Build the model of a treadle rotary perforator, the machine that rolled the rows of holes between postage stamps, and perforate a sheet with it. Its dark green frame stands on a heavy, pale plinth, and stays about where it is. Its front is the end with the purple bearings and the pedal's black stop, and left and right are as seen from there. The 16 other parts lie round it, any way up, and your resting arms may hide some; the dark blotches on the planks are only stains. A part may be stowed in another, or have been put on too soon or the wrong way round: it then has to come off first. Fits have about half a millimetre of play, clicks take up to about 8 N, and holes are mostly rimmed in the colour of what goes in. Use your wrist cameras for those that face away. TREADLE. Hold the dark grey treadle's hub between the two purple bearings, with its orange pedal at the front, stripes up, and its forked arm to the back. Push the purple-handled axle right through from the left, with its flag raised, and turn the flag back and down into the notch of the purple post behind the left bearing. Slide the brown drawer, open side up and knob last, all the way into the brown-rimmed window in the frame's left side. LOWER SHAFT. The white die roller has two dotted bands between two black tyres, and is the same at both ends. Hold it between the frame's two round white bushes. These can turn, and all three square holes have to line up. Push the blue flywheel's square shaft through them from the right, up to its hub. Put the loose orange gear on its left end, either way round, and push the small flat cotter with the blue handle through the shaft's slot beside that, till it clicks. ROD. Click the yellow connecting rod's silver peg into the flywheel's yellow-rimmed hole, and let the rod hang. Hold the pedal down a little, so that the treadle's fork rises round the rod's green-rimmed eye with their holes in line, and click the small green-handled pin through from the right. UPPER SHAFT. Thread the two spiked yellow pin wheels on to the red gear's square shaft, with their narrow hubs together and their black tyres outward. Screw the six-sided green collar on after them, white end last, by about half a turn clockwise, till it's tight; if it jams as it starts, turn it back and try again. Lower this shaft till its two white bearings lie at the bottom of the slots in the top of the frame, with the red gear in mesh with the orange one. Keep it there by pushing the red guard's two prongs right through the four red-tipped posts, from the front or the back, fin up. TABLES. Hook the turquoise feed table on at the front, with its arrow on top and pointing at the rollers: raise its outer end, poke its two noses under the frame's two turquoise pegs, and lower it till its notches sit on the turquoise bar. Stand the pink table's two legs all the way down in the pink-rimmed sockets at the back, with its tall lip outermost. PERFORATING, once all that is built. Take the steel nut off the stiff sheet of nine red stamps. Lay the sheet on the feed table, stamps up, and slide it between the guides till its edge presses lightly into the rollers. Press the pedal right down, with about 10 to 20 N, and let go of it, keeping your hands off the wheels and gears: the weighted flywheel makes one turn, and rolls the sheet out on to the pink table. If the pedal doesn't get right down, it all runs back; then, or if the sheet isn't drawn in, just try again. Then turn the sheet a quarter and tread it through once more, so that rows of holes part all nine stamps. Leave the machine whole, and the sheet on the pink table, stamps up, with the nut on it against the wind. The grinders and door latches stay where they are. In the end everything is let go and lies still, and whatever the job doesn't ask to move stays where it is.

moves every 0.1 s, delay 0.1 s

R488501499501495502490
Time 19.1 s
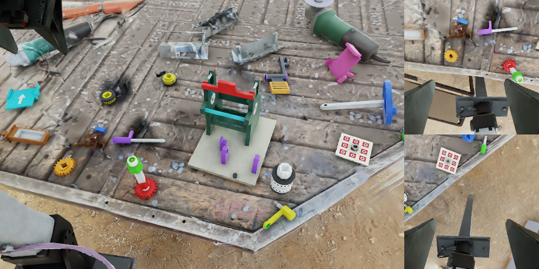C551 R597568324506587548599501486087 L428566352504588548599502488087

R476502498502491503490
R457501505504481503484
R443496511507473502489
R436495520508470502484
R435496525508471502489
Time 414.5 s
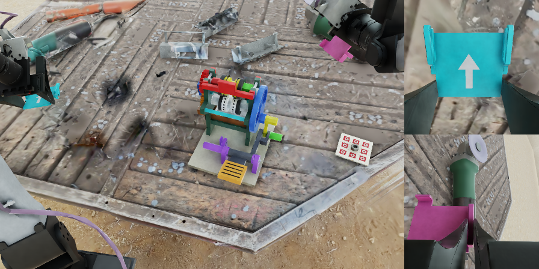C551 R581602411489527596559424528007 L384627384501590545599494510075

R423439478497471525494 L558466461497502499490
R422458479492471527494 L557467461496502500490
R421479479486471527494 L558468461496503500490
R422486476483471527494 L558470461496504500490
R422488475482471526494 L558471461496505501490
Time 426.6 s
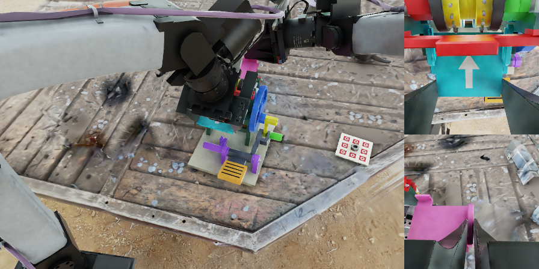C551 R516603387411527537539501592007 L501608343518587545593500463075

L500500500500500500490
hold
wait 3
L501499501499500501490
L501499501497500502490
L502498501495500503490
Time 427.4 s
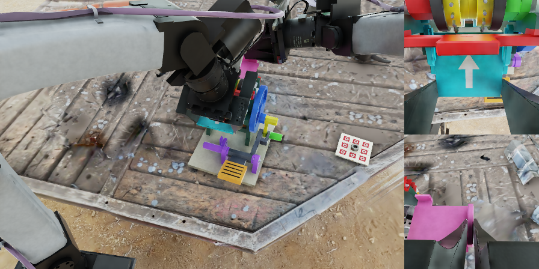C551 R516603387411527537539501592007 L500609342518588544593500463075

L503496505494500503490
L505498507494499503490
L507500507493500503490
L508500506493500503490
L508500506493500503490
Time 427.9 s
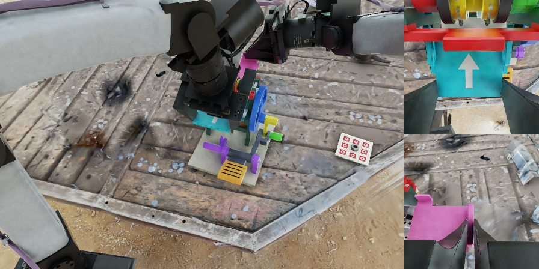C551 R516603387411527537539501592007 L499607341512592537593502464075

L508500506493501502490
L508501505492501502490
L508501505492501502490
L509501505492501502490
L509502505493501502490
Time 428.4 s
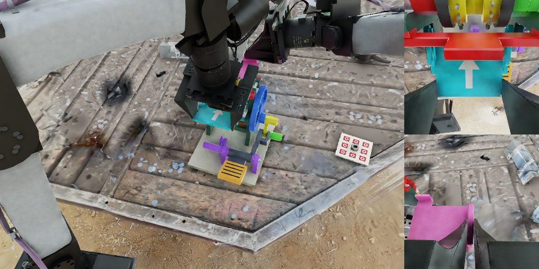C551 R516603387411527537539501592007 L499605342508596527593503464075

L508503505494501502490
L508503505495501501490
L508504506496501501490
L507504506
L507505507
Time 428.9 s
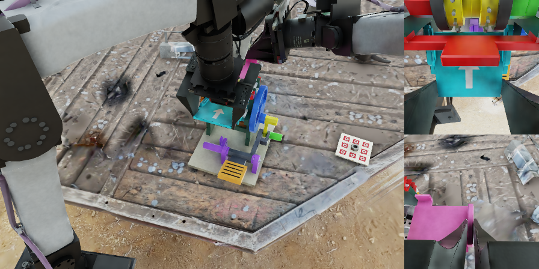C551 R516603387411527537539501592007 L500604342505598521593503464075

L507505507
L507505507
L507505508
L508506508
L507505508
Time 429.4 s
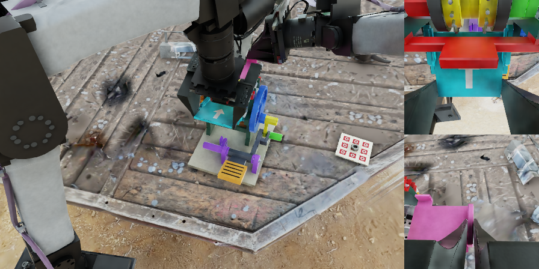C551 R516603387411527537539501592007 L500605342505598519593503463075

L504503508
L502501504
L503501503
L502502503
L502502502
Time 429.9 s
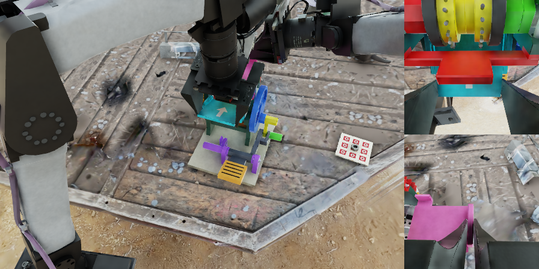C551 R516603387411527537539501592007 L501606344505598520593503463075

L502501502
L501501502
L501501502
L501501501
L502501502
L502501502
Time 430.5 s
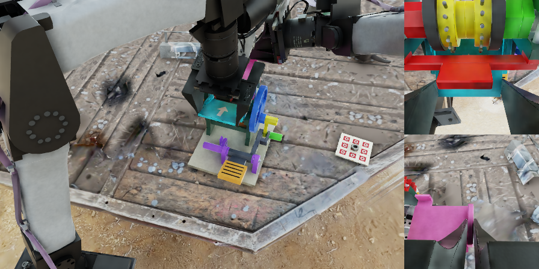C551 R516603387411527537539501592007 L502606345505598520593503463075

L502501503
L502501503
L502502503
L501501501
L501501501
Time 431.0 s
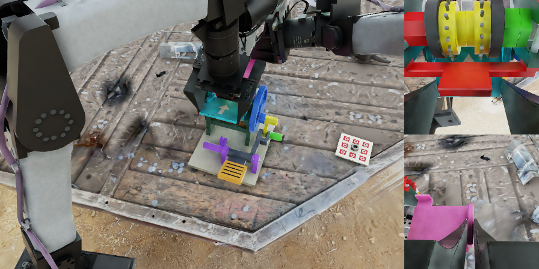C551 R516603387411527537539501592007 L502606346505598520593503463075

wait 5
L501500498500500499490
L501501498
L500501498502500499490
L500501498
L500502497503500498490
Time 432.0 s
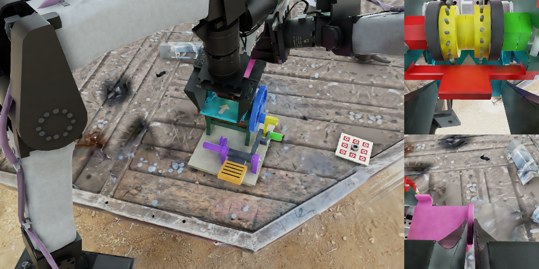C551 R516603387411527537539501592007 L503606347505598520593503463075

L500502497503500498490
L500502497503500499490
L500502497503499499490
L499502497504499499490
L498502498504499499490
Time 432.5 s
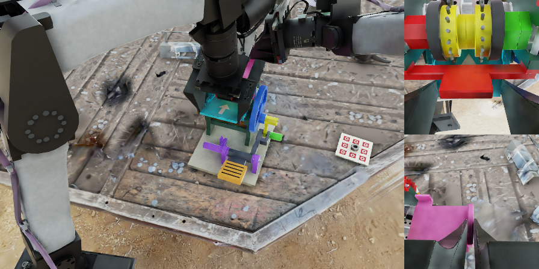C551 R516603387411527537539501592007 L503607347507597523593502463075

L498502498504499499490
L499502498503499500490
L499502498503499500490
L498502498503499500490
L498502498503499499490
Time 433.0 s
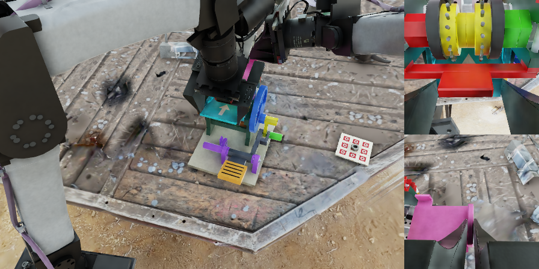C551 R516603387411527537539501592007 L502607346509596527593502463075

L498502498503499499490
L498502498503499500490
L498502498503499500490
L498502498503499500490
L498502498503499499490
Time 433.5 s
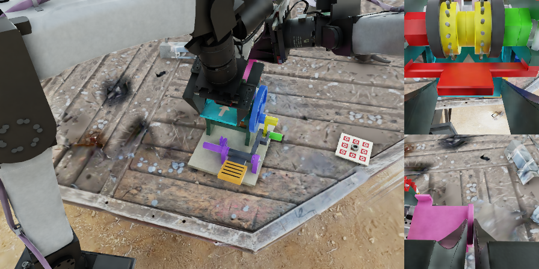C551 R516603387411527537539501592007 L502608346510595530593502463075

L498502498503499499490
L499501498
L499501498503500500490
L499501499503500500490
L498501499503500499490
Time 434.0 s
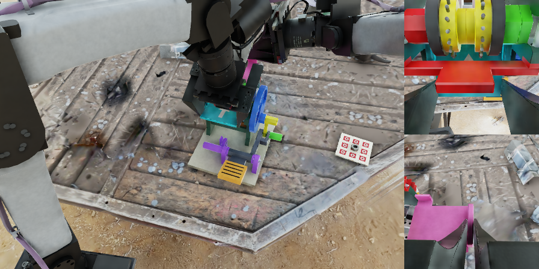C551 R516603387411527537539501592007 L502608346512593534593502464075

L498501499503500499490
L498501498
L498501498503500500490
L499501499
L499500499503499499490
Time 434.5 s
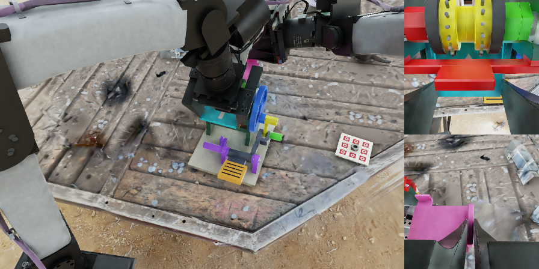C551 R516603387411527537539501592007 L502609346513592537593502464075

L499501499503500499490
L498501498503500499490
L498501498503499500490
L498501498
L498500499503499500490
